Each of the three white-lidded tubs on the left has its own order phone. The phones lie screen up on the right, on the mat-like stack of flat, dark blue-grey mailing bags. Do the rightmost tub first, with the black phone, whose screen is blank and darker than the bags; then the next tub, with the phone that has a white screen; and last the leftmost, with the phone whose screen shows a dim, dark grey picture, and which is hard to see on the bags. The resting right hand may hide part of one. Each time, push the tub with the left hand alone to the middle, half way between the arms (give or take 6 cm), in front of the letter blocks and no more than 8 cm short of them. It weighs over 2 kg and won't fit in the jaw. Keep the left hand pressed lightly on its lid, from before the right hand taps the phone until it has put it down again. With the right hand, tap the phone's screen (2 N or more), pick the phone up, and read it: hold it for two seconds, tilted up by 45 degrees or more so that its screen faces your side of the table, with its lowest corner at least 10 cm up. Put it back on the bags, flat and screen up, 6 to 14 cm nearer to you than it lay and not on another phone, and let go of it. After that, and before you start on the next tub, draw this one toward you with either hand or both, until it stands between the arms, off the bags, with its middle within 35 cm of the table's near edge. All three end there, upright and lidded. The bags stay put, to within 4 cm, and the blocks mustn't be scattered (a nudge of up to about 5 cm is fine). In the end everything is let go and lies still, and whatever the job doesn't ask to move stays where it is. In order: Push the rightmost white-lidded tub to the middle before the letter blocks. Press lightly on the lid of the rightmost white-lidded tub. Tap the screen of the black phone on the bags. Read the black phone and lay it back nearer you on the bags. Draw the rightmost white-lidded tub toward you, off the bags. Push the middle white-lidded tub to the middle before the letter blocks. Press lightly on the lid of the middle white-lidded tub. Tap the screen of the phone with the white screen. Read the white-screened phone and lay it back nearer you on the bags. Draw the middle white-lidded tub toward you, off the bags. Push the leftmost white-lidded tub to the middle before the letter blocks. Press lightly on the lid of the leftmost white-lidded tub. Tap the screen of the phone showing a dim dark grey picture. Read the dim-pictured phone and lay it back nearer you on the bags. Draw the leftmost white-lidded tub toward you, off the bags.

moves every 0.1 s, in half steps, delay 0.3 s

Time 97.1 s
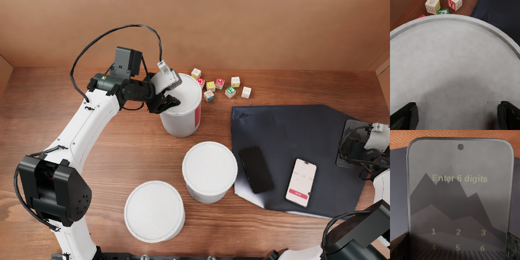C566 R629687320511575565598504478071 L488665355566569530541500409056

R512570487463490502490 L499524494495500506500
R511576488465490503490 L499524494495500506500
R506574495468488503490 L499524494495500506500
R503568500470488503490 L499524494495500506500
R499550504479486501490 L499524494495500506500
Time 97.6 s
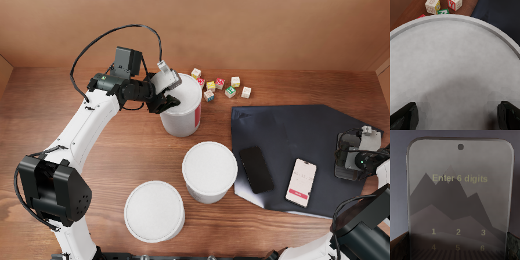C566 R631701315507590543598502479071 L488665355566569530541500409056

R500536507483488500490 L499524494495500506500
R499524504487488500490 L499524494495500506500
R498520506490490500490 L499524494495500506500
R496516505492492501524 L499524494495500506500
R495514504493492502524 L499524494495500506500
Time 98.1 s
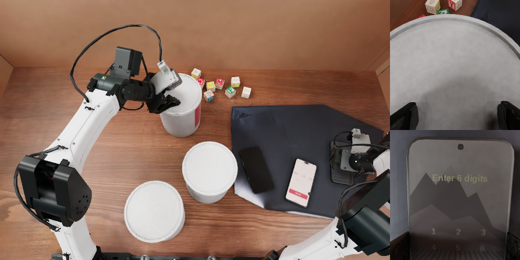C566 R631710315504595531598502482071 L488665355566569530541500409056

R494512505493492502515 L499524494495500506500
R490518500493492502500 L499524494495500506500
R488520499492494504500 L499524494495500506500
R488522499492494504500 L499524494495500506500
R491508498496494502500 L499524494495500506500
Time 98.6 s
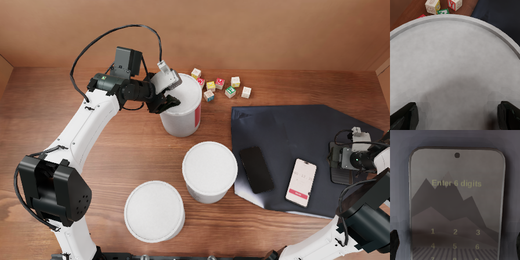C566 R632710315505595531599500483094 L488665355566569530541500409056

R496488499501496498500 L499524494495500506500
R500456500506498492500 L499524494495500506500
R500430500511500488500 L499524494495500506500
R500404500515500484500 L499524494495500506500
R498388499519500482500 L499524494495500506500
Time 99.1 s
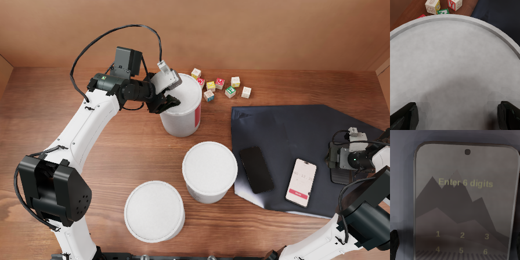C566 R631711315503596529599501486094 L488665355566569530541500409056

R496418495512500487500 L499524494495500506500
R492458491506500495500 L499524494495500506500
R488486489 L499524494495500506500
R488492489 L499524494495500506500
R488492489 L499524494495500506500
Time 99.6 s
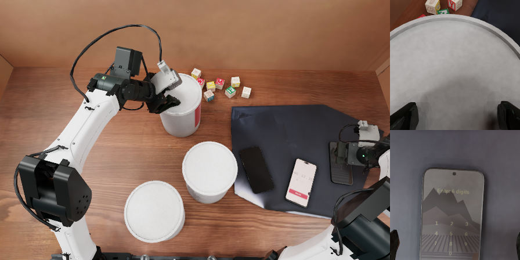C566 R633697317512592537599493486094 L488665355566569530541500409056

R488492489 L499524494495500506500
R492488491 L499524494495500506500
R498486496 L499524494495500506500
R500488500 L499524494495500506500
R500494500 L499524494495500506500
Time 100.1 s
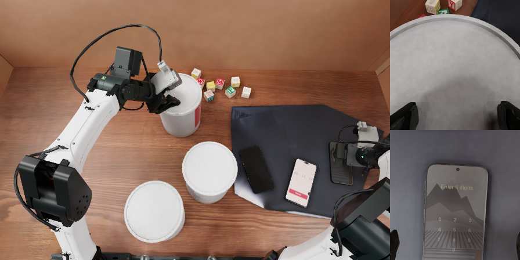C566 R631698316511593536599494486094 L488665355566569530541500409056

L499524494495500506500
L499524494495500506500
L499524494495500506500
R491482506504486501500 L499524494495500506500
R483460512508472503500 L499524494495500506500
R456432532514454501500 L499524494495500506500
R439404557524440498500 L499524494495500506500
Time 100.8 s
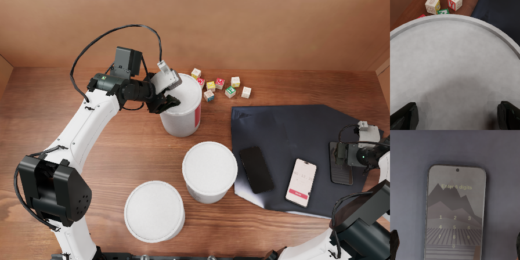C566 R631696315510593536599494487094 L488665355566569530541500409056

R407394573531434496500 L499524494495500506500
R376396587532428497500 L499524494495500506500
R352414586530430500500 L499524494495500506500
R347428582527436501500 L499524494495500506500
R344440577523442503500 L499524494495500506500
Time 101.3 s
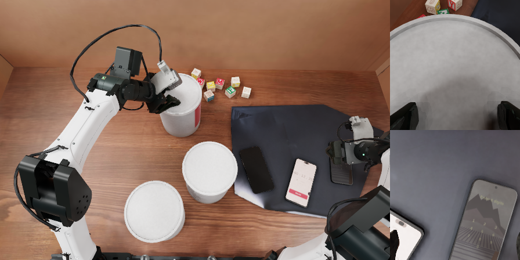C566 R615684321493590543598498520094 L488665355566569530541500409056

R340448569522446504500 L499524494495500506500
R338456568521450506500 L494506495496500505509
R339460566519452505500 L488486496498500503509
R339466566521452506500 L466472502506510505518
R340466569522452504500 L442460514516520505514
